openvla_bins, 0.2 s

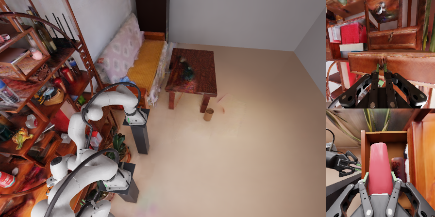R -739 663 1206, -5 91 42, -99 -10 9, 72. L -644 751 1258, -87 -18 45, -44 69 -57, 17. Camera 1499, 0 -63 -78

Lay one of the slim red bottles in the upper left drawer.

128 128 128 128 128 129 90 128 128 128 128 128 128 0
